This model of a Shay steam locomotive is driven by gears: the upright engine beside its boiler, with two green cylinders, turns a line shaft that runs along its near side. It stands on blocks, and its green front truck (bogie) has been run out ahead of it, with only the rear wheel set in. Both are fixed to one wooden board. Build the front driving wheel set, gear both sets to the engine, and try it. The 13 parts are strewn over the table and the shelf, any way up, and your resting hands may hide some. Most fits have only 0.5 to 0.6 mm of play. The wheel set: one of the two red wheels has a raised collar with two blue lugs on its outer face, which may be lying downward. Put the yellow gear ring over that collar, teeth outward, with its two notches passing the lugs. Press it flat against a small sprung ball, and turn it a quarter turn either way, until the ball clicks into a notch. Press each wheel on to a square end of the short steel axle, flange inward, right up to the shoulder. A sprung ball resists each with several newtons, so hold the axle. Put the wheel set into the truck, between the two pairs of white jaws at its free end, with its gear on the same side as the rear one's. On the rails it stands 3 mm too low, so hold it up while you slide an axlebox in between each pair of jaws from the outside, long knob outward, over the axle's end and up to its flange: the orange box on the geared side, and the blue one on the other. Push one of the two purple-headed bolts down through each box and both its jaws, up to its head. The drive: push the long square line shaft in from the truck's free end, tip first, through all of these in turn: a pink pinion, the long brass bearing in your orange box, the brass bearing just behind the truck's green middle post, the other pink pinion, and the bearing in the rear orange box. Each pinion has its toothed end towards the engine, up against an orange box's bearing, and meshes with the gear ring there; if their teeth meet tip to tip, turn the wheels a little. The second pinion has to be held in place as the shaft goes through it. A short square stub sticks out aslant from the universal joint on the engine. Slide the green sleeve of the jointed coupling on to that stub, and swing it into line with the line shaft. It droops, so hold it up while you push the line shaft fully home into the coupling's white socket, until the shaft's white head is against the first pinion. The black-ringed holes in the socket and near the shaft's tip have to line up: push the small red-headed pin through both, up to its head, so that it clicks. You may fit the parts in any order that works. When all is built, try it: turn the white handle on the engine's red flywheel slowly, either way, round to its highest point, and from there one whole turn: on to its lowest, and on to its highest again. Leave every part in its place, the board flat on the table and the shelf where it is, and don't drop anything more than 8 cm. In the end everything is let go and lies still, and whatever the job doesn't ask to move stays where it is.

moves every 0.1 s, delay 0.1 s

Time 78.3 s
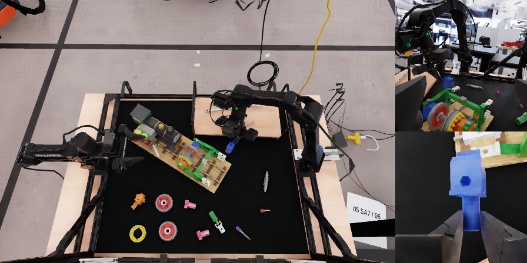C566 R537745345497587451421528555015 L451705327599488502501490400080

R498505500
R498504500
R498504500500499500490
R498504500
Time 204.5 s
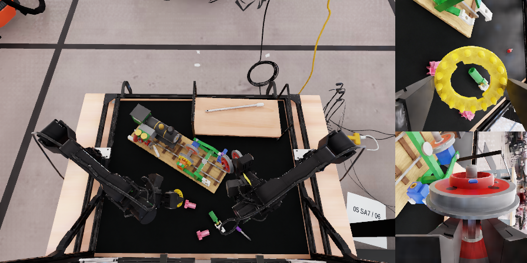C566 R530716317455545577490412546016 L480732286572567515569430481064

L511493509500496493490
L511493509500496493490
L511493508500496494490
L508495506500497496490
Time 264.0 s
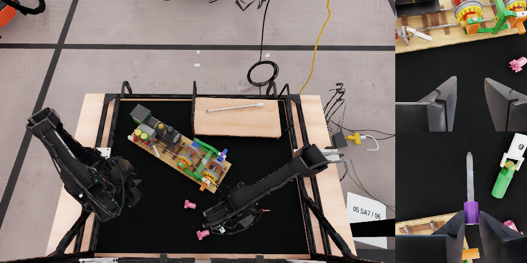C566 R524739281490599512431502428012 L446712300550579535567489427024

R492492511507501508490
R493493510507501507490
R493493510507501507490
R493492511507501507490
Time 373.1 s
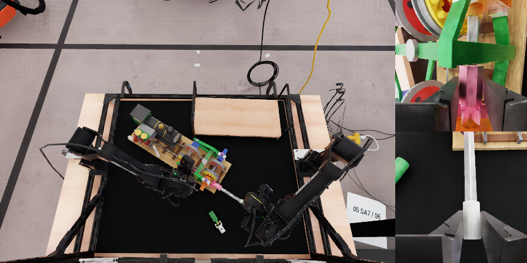C566 R542750285447578535553498585015 L493750318557569545461570440020

R496501504501500499490
R496500503
R495500503
R495500504
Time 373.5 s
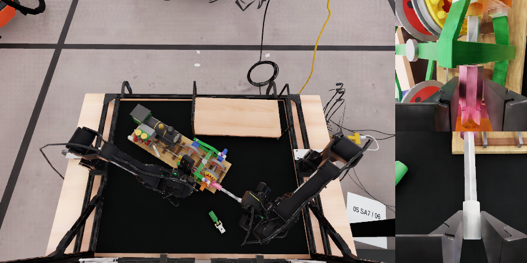C566 R541750286448578535553498585015 L493750318557569545461570440020

R495500504
R497500502
R498500502
hold
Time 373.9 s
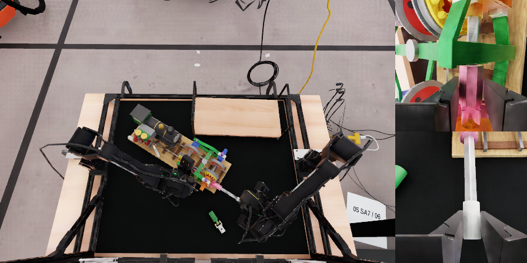C566 R539750287448578535553498585015 L494750318557569544462570440020

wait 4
R498500501
R497500502
R496500502
R497500501
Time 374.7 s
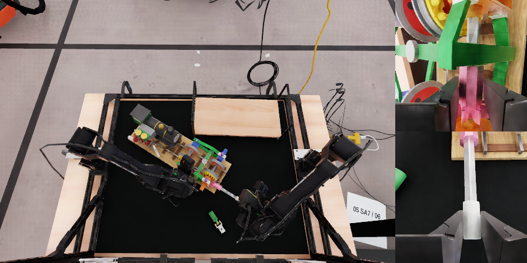C566 R538750288448578535553498585015 L494750318557569544462570440020

hold
R499500501
hold
hold
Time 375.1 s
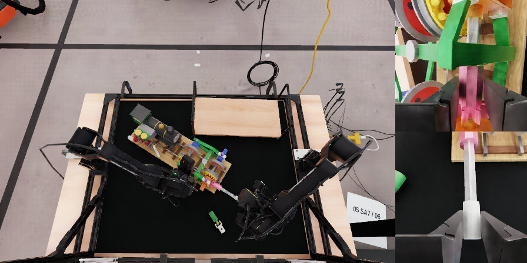C566 R538750288448578535553498585015 L494750318557569544462570440020

hold
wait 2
L500500500500500500514
L500500500500500500509
L500501500500500500506
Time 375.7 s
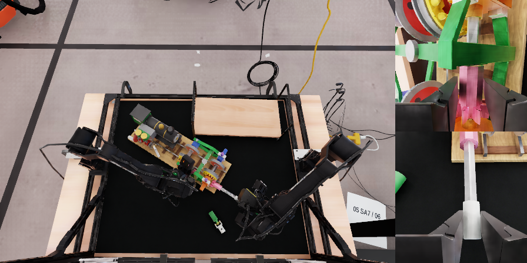C566 R538750288448578535553498584015 L494751318557569544462570440025

hold
hold
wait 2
R500500500500500500514
R500501500500500500514
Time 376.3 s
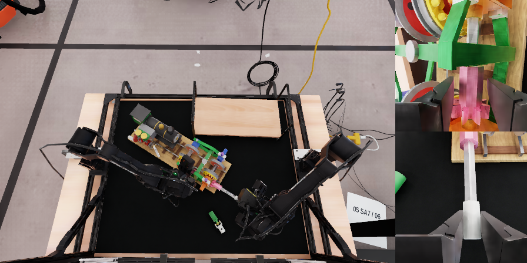C566 R538750288448578535553498584016 L494751318557569544462570440028

R500500500500500500512
hold
hold
hold
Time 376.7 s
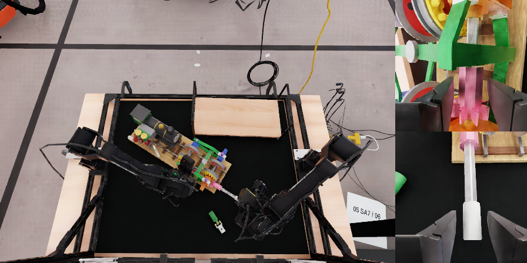C566 R538750288448578535554498584028 L494751318557569544462570440028

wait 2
R502497499 L496496497
R505494498 L493492494498499500500
R506492497 L492489492
R506491497 L493489492498499499500
R505492497 L494491493
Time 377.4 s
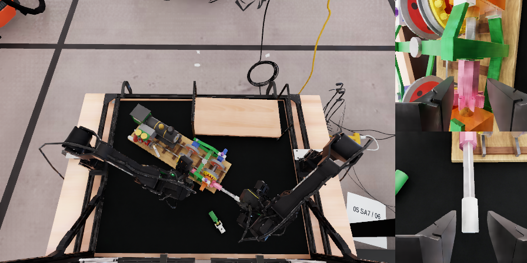C566 R539747287448578535553497585028 L491747315557570544462569439028

R506491500 L496493494496497498508
R507489502 L498494494494496498508
R507487502 L498494494493496498506
R508488502 L498494493494496498500
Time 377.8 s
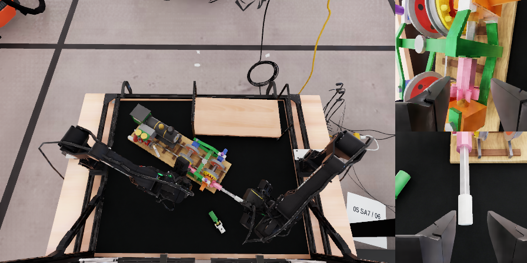C566 R542744287448578535553497585028 L490745313557571542466567433035

R508488502 L498495492494496498500
R505492501 L499496495496497498500
R504492503 L500497497496497498500
R505490506 L500499497495497499500
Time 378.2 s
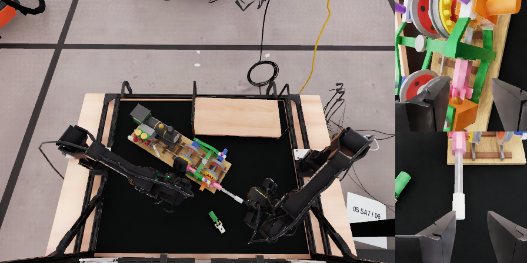C566 R544740288448578535553498585028 L489743311556572540471563428036

R506489508 L501497496495497498500
R506489508 L501497496495497498500
R507489508 L501498496495497498500
R507489508 L500497496495497498500
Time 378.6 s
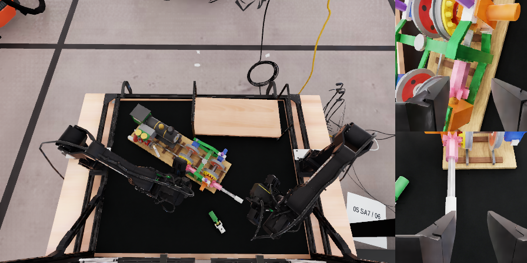C566 R546735290447577535554498584028 L489743309556574538476559423036

R506490507 L500498496496497499500
R506490507 L501498496495497499500
R506489508 L501498496495497499500
R506489508 L500499496495497498500
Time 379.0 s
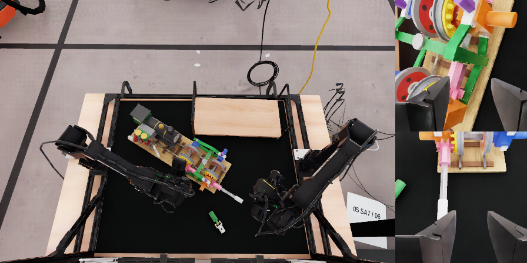C566 R549730294447577535554498584028 L489742308555575535481553418036

R506489508 L501498496495497498500
R506488507 L501498496495497499500
R506489508 L501498496495496499500
R505490507 L500499496496497499500
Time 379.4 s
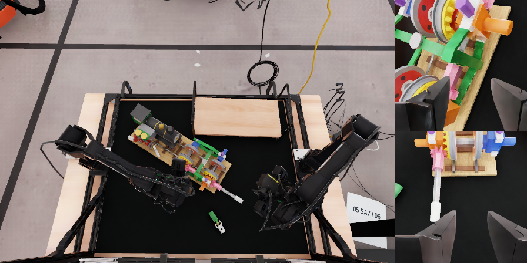C566 R551725297447577535554498584028 L489741306555576533486548413036

R505490508 L501498496496497498500
R506489508 L501499496495497498500
R506488508 L501498496495496499500
R506488508 L501499496495496499500
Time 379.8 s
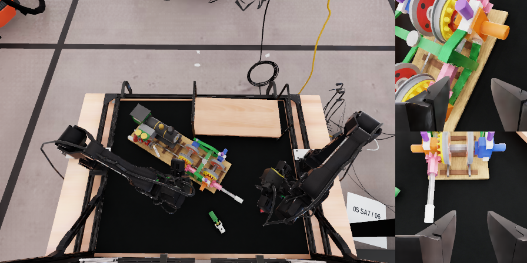C566 R553721300447577535554498584028 L489741305555577531491543410036

R506489507 L501498496495496499500
R506489508 L501499496495496499500
R505491506 L501498497496497499500
R505491506 L501499496495497499500
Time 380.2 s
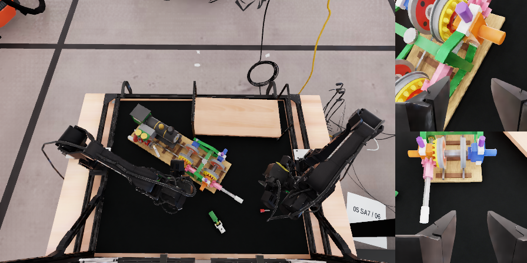C566 R555717303447577535554498584028 L490741303554579530496538407036

R505490507 L501499495493495498500
R506489508 L502499493492494498500
R506489507 L502499494492494499500
R504492505 L501499496495496499500
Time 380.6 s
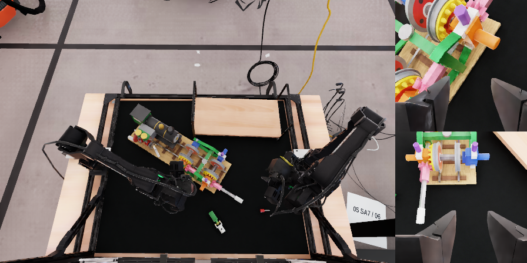C566 R557713305447577535554498584028 L490741302554580527503530405036

R502497502 L502500493491493498500
L503499490487490498500
L504499488484488498500
L504499488484488499500
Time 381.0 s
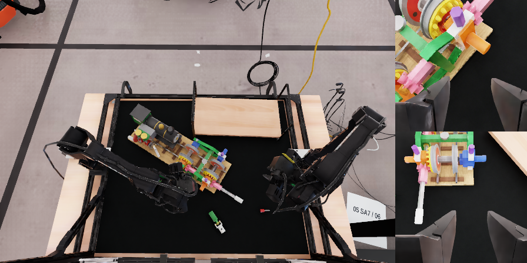C566 R558712306447577535554498584028 L491740298553583521517514402036

L505500488484487499500
L505500488485487499500
L505501489485487499500
L505501489485487499500
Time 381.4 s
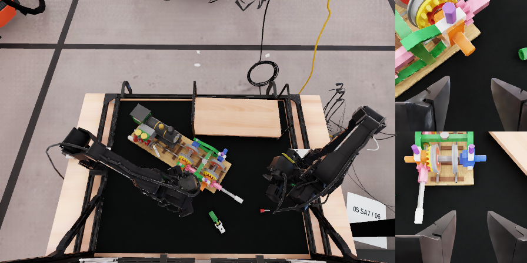C566 R558712306447577535554498584028 L493740294551585514532496405036

L506501489485486500500
L507501489485486501500
L507500488485487501500
L506501489485487501500
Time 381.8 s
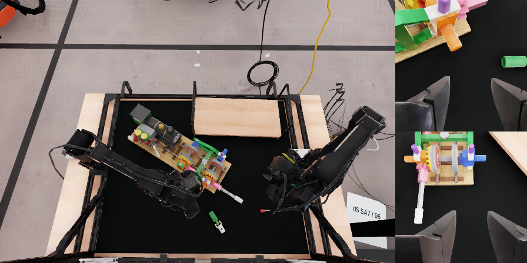C566 R558712306447577535554498584028 L495741289548587506550478416036

L506502488485486501500
L507503489485486502500
L508502490485486502500
L508502490486486502500
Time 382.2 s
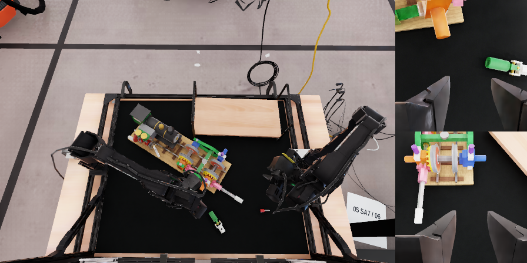C566 R558712306447577535554498584028 L497742285546589498566465433036

L508502489486486503500
L508502490486486504500
L508501490486486504500
L508502490486486504500
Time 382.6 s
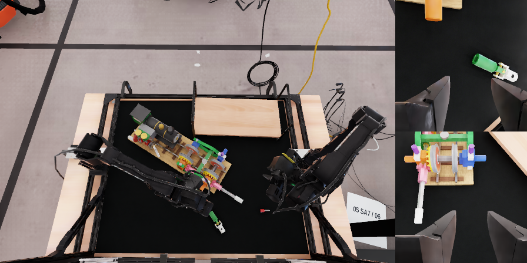C566 R558712306447577535554498584028 L500743281543590490579457455036

L509502490486486504500
L509502491486486505500
L510501491486486505500
L509501490487486505500
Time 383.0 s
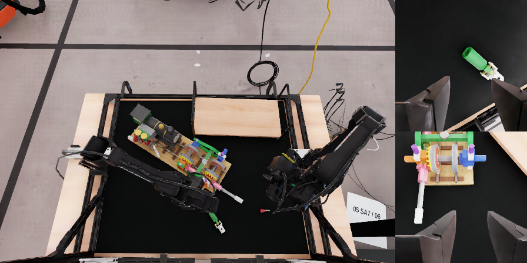C566 R558712306447577535554498584028 L504744276540590481589457483036

L509501490487486505500
L509501490487487506500
L510502491487487507500
L510501491487486507500
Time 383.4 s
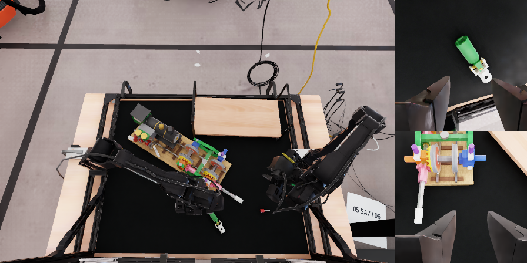C566 R558712306447577535554498584028 L508745273537589475593463505036

L511501492487486507500
L510501492487486508500
L506501495493492505500
L506500496493493505500
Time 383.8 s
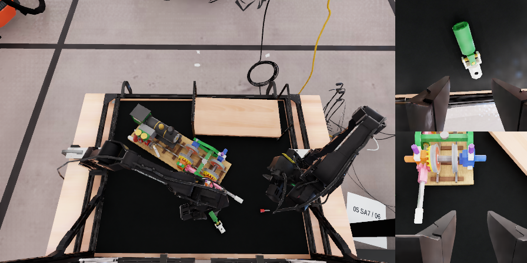C566 R558712306447577535554498584028 L512745270534588467593475528036

L508499494492491505500
L506500495492491505500
L506500496493493505500
L506501495494494505500
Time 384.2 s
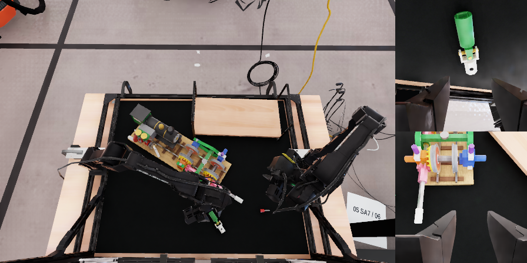C566 R558712306447577535554498584028 L514746268532587462590485541036

L507500495494493505500
L505501496495493504500
L504502497496496503500
L503503497498498502500
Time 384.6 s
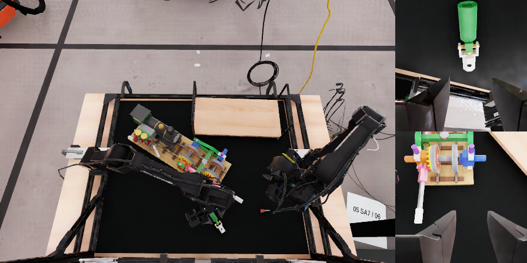C566 R558712306447577535554498584028 L516746267530586459587493549036

L503503497498498501500
L502503497
L503503497499498501500
L502503497
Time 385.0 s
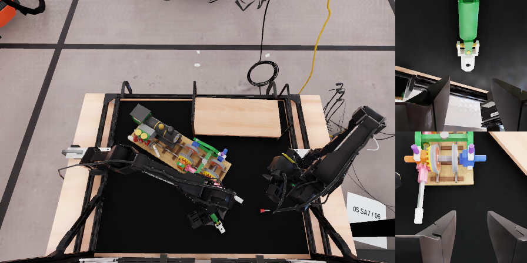C566 R558712306447577535554498584028 L517747266530586458586495552036

L503502498498499501500
L503503498498498501500
L503503497
L503503497499498501500
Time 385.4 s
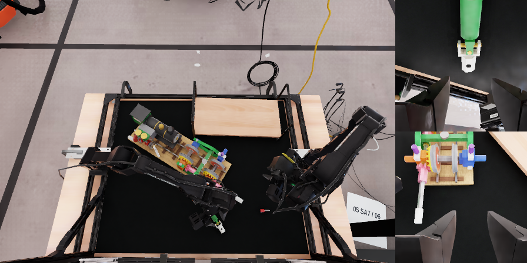C566 R558712306447577535554498584028 L518749265529586457585498553036

L503502498498498501500
L502504498
L502502497
hold
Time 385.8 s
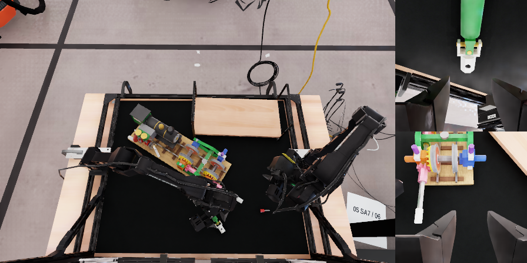C566 R558712306447577535554498584028 L519750264529585457584499555036

hold
hold
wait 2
L502505498
L503510495
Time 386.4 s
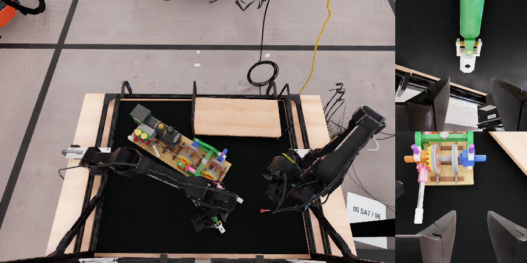C566 R558712306447577535554498584028 L520750263529585457583499555036

L504512492
L503508494499500500500
L503508495
L504510494
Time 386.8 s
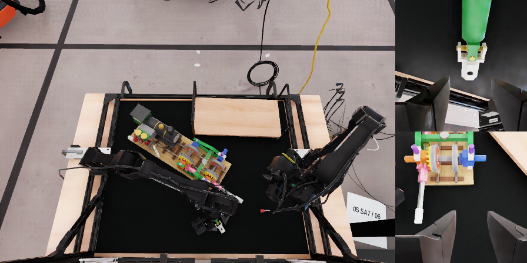C566 R558712306447577535554498584028 L521755261529585456583500555036

L504512492
L503508494
L503508495
L503508494
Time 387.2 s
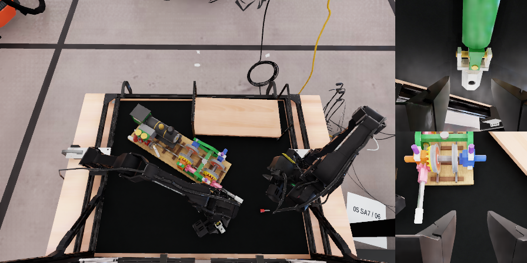C566 R558712306447577535554498584028 L522759259529585456584500555036

L503508496
L501503497
hold
L500500499500500499472
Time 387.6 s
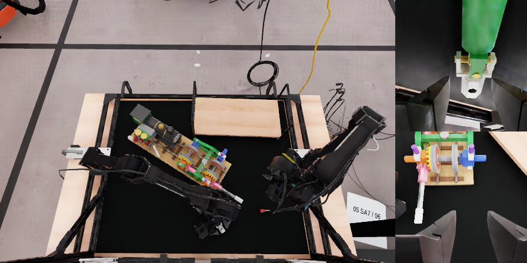C566 R558712306447577535554498584028 L523761258529585456584500555036

L500498499499500499472
L500499500500500500483
L500499499500501500492
L501499500500500499492
